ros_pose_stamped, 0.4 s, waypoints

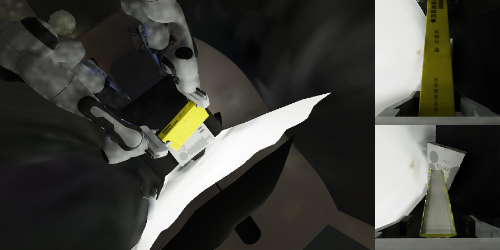R 560 -65 265, 20 76 -62, -85 -19 -50, 78. L 509 161 263, 53 -17 -83, -84 -19 -50, 41. Camera 637 26 1209, -6 5 -100, 58 82 0
right_pose: {position: {x: 0.5599, y: -0.0650, z: 0.2647}, orientation: {x: -0.758, y: 0.484, z: 0.134, w: 0.416}}
right_gripper: {position: 0.0780}
left_pose: {position: {x: 0.5086, y: 0.1607, z: 0.2632}, orientation: {x: -0.722, y: 0.627, z: -0.268, w: 0.117}}
left_gripper: {position: 0.0406}

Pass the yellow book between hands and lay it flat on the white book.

right_pose: {position: {x: 0.5588, y: -0.0652, z: 0.2646}, orientation: {x: -0.757, y: 0.484, z: 0.135, w: 0.417}}
right_gripper: {position: 0.0378}
left_pose: {position: {x: 0.5086, y: 0.1607, z: 0.2632}, orientation: {x: -0.722, y: 0.628, z: -0.267, w: 0.116}}
left_gripper: {position: 0.0000}
